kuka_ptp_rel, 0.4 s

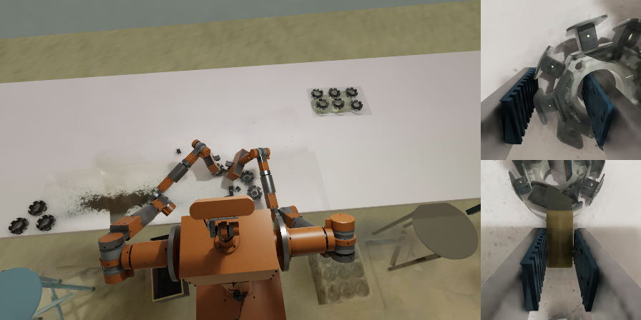R joints 130 -107 -91 -68 12 93 -54, 516 -3 46, 19 45 -87, 92 -39 -1, 19. L joints -128 -98 136 -70 -27 88 21, 567 75 22, 9 -23 -97, -93 -37 0, 34. Camera -177 -35 1320, 51 -3 -86, -8 -100 -2

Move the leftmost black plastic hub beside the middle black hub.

R: PTP_REL {A1 0.53, A2 -0.13, A3 0.06, A4 -2.33, A5 -0.03, A6 2.61, A7 0.73}
R: GRIP(0.0)
L: PTP_REL {A1 -0.40, A2 0.17, A3 0.01, A4 -1.62, A5 -0.35, A6 1.44, A7 -0.72}
L: GRIP(0.0)
